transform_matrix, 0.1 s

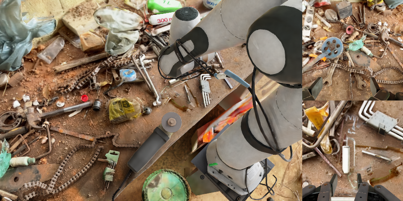R 377 -420 92, 0 0 -100, -97 25 0, 41. L 345 384 396, 46 0 -89, 4 -100 2, 89. Camera 69 9 970, 30 -28 -91, -68 -73 0
right matrix: -0.245 -0.969 -0.001 0.377 -0.969 0.245 0.000 -0.420 0.000 0.001 -1.000 0.092; gripper: 0.041
left matrix: 0.885 0.041 0.464 0.345 0.048 -0.999 -0.003 0.384 0.463 0.025 -0.886 0.396; gripper: 0.089

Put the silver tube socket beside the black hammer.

right matrix: -0.234 -0.972 0.001 0.379 -0.972 0.234 0.000 -0.431 0.000 -0.001 -1.000 0.082
